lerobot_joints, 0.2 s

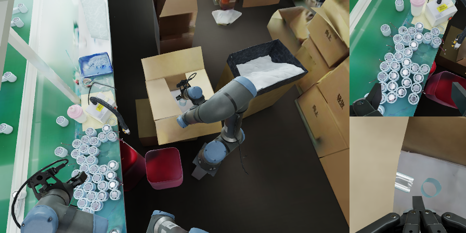R joints -107 -104 -144 7 87 6, 404 -582 25, 44 -19 -88, -41 -91 -1, 0. L joints -74 -66 -85 -95 72 33, 409 200 549, 45 -19 -87, -38 -93 0, 87. Camera 40 39 1359, 21 -32 -92, -83 -56 0
{"right_j1.pos": -106.7, "right_j2.pos": -104.2, "right_j3.pos": -143.6, "right_j4.pos": 6.7, "right_j5.pos": 86.6, "right_j6.pos": 6.0, "right_grip.pos": 0, "left_j1.pos": -73.9, "left_j2.pos": -66.3, "left_j3.pos": -84.6, "left_j4.pos": -95.4, "left_j5.pos": 72.3, "left_j6.pos": 33.5, "left_grip.pos": 100}

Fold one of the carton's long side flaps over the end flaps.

{"right_j1.pos": -123.1, "right_j2.pos": -109.8, "right_j3.pos": -136.2, "right_j4.pos": 6.3, "right_j5.pos": 102.1, "right_j6.pos": -16.2, "right_grip.pos": 0, "left_j1.pos": -73.9, "left_j2.pos": -66.3, "left_j3.pos": -84.6, "left_j4.pos": -95.4, "left_j5.pos": 72.3, "left_j6.pos": 33.5, "left_grip.pos": 100}
